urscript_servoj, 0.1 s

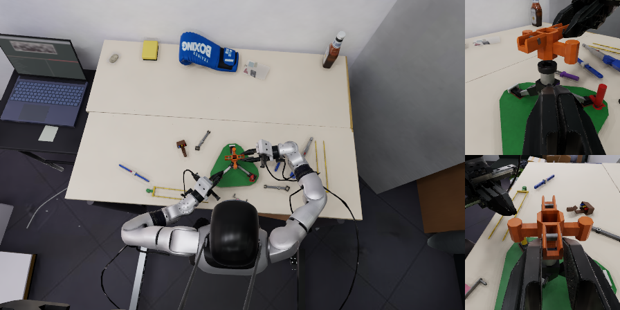R joints -79 -51 85 31 78 -16 70, 311 -19 148, -12 96 -27, 99 13 0, 15. L joints -12 70 -53 -39 -41 -16 21, 248 58 125, 76 -65 -8, -65 -76 -2, 0. Camera -13 14 1079, 33 1 -94, 6 -100 1
servoj([-1.3778, -0.8954, 1.4797, 0.5344, 1.3612, -0.2874, 1.2177]) # right
rq_move(207) # right
servoj([-0.2031, 1.2287, -0.9208, -0.6732, -0.7145, -0.2795, 0.3600]) # left
rq_move(255) # left

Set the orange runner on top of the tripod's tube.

servoj([-1.3699, -0.8921, 1.4797, 0.5369, 1.3610, -0.2942, 1.2153]) # right
rq_move(255) # right
servoj([-0.1988, 1.2293, -0.9298, -0.6866, -0.7262, -0.2716, 0.3588]) # left
